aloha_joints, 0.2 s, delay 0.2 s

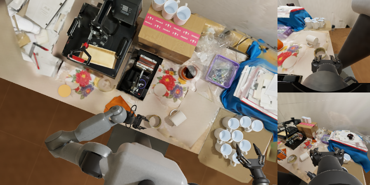R joints 41 -55 -66 123 55 -33 -52, 289 -452 359, 74 32 -59, 38 -92 -3, 89. L joints 83 -44 -6 -124 13 20 57, 165 37 78, -3 -70 -72, -100 4 0, 47. Camera 284 145 1331, 5 2 -100, 37 -93 0
[1.446, -0.771, -0.111, -2.170, 0.232, 0.343, 0.987, 0.53, 0.709, -0.955, -1.152, 2.147, 0.965, -0.568, -0.910, 1.00]

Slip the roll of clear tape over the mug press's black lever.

[1.393, -0.853, -0.023, -2.093, 0.308, 0.340, 0.968, 0.45, 0.709, -0.955, -1.152, 2.147, 0.965, -0.568, -0.910, 1.00]
